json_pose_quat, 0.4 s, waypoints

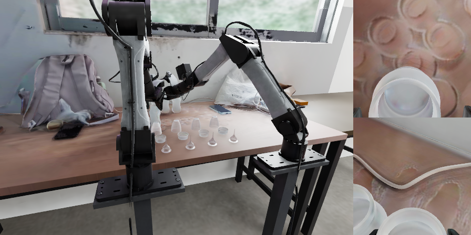R 568 58 103, 74 50 -44, 56 -83 0, 41. L 383 143 101, 38 -28 -88, -57 -82 2, 62. Camera -369 230 324, 91 -23 -34, -24 -97 0
{"right": {"position": [0.568, 0.058, 0.103], "rotation": [0.155, -0.812, -0.249, -0.505], "gripper": 0.041}, "left": {"position": [0.383, 0.143, 0.101], "rotation": [0.080, 0.926, -0.288, 0.231], "gripper": 0.062}}

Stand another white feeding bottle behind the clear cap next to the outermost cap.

{"right": {"position": [0.512, 0.021, 0.139], "rotation": [0.172, -0.802, -0.280, -0.499], "gripper": 0.029}, "left": {"position": [0.482, 0.135, 0.164], "rotation": [0.083, 0.909, -0.320, 0.255], "gripper": 0.057}}
